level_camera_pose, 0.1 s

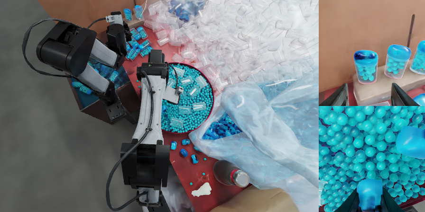R -18 637 202, -2 100 3, -20 3 -98, 21. L -194 619 562, -15 23 96, 99 0 15, 45. Camera 723, 0 97 25, 100 0 0
R495659301498600503480503402021 L451655391485523596599500515045

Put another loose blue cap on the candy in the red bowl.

R495664300499600500479500402016
